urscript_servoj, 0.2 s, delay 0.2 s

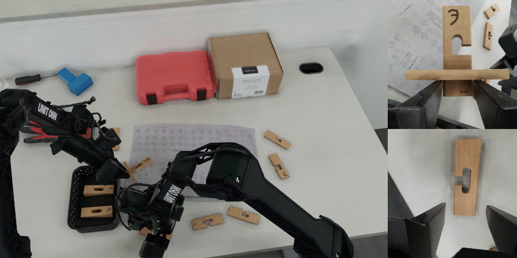R joints 64 139 66 -12 1 -1, 145 31 40, 3 7 -100, 92 -38 0, 43. L joints -11 133 63 -28 43 50, 296 131 123, -20 -66 -72, -79 -33 52, 28. Camera -136 -28 949, 56 -5 -83, -9 -100 0
servoj([1.1214, 2.4302, 1.1536, -0.2129, 0.0113, -0.0157]) # right
rq_move(119) # right
servoj([-0.1860, 2.3226, 1.1046, -0.4815, 0.7432, 0.8780]) # left
rq_move(165) # left

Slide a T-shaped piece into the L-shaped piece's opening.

servoj([1.1137, 2.4799, 1.1531, -0.1616, 0.0094, -0.0239]) # right
rq_move(118) # right
rq_move(255) # left
